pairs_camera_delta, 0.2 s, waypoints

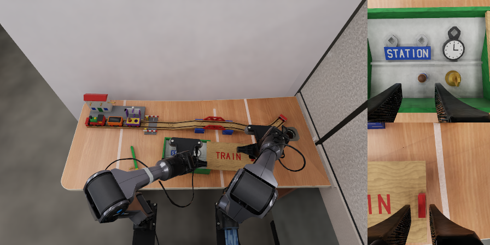R 281 129 889, 0 35 94, 100 6 -3, 21. L 2 157 895, 0 15 99, 100 7 -1, 38. Camera 921, 0 -50 -86

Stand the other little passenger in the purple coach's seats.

R: position x=+0 y=+0 z=+0 grip=+1 | L: position x=+3 y=+2 z=+30 rotation rx=+0.4 ry=+1.0 rz=-0.8 grip=+2
